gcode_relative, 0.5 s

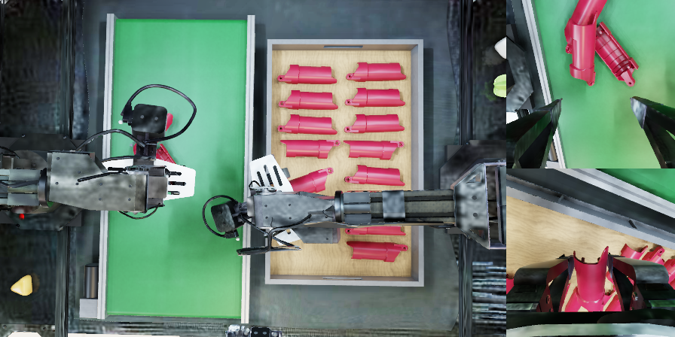R -12 -43 98, 9 -16 -98, 94 34 3, 37. L 12 201 175, 10 21 -97, -5 -98 -21, 64. Camera 10 -1 885, 3 3 -100, 2 -100 -3

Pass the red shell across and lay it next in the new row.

T1 G91 G1 X28.8 Y-18.4 Z-21.2 A-4.1 B0.4 C-15.6 S0.0
T2 G91 G1 X0.2 Y10.7 Z-3.6 A-0.6 B-0.8 C-1.5 S64.2
